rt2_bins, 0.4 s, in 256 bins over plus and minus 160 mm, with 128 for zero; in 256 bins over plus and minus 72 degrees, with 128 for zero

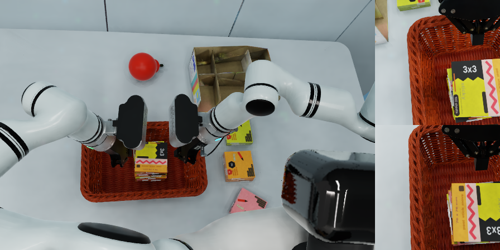R 266 83 132, -2 32 -95, 100 -7 -5, 0. L 272 205 134, 7 -33 -94, -99 8 -11, 0. Camera 3 205 928, 39 -17 -91, -9 -98 15

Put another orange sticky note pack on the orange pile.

0 128 129 127 128 128 128 255 129 129 127 128 128 128 255
